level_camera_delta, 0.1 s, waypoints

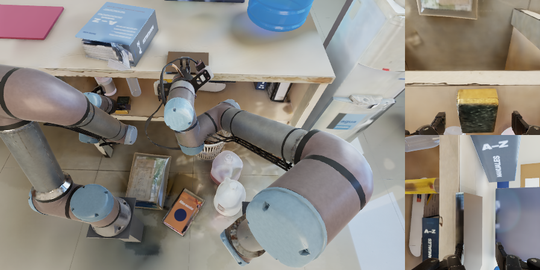R -47 571 645, 3 31 95, 0 -95 31, 45. L -410 916 735, 2 81 58, -100 0 3, 87. Camera 1362, 2 85 53, 100 -2 0

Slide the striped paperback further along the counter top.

R501498519501500500501 L500500500500500499501
